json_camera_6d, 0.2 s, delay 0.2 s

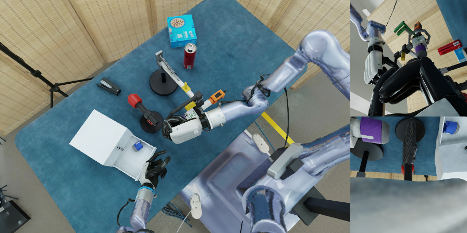R -32 16 699, -53 -22 82, -65 73 -22, 11, tips -20 97 106, -41 106 135, -31 76 72, -48 78 65, -63 79 55. L -34 152 761, 54 -84 -3, -31 -23 92, 47, tips 12 90 121, 31 126 141, 29 79 84, 44 75 72, 59 76 62. Camera 920, 0 -30 -96
{"right": {"position": [-0.032, 0.016, 0.699], "rotation": [0.548, 0.650, 0.527, -0.651, 0.727, -0.220], "gripper": 0.011, "thumb": [-0.020, 0.097, 0.106], "index": [-0.041, 0.106, 0.135], "middle": [-0.031, 0.076, 0.072], "ring": [-0.048, 0.078, 0.065], "little": [-0.063, 0.079, 0.055]}, "left": {"position": [-0.034, 0.152, 0.761], "rotation": [0.783, 0.485, 0.389, -0.312, -0.235, 0.921], "gripper": 0.047, "thumb": [0.012, 0.090, 0.121], "index": [0.031, 0.126, 0.141], "middle": [0.029, 0.079, 0.084], "ring": [0.044, 0.075, 0.072], "little": [0.059, 0.076, 0.062]}}

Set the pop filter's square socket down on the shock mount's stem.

{"right": {"position": [-0.030, 0.021, 0.714], "rotation": [0.547, 0.650, 0.527, -0.652, 0.726, -0.219], "gripper": 0.000, "thumb": [-0.020, 0.097, 0.106], "index": [-0.041, 0.105, 0.134], "middle": [-0.030, 0.076, 0.072], "ring": [-0.048, 0.078, 0.065], "little": [-0.063, 0.079, 0.055]}, "left": {"position": [-0.034, 0.152, 0.761], "rotation": [0.783, 0.486, 0.389, -0.312, -0.235, 0.921], "gripper": 0.054, "thumb": [0.012, 0.090, 0.121], "index": [0.031, 0.126, 0.141], "middle": [0.028, 0.079, 0.084], "ring": [0.044, 0.075, 0.072], "little": [0.059, 0.076, 0.062]}}
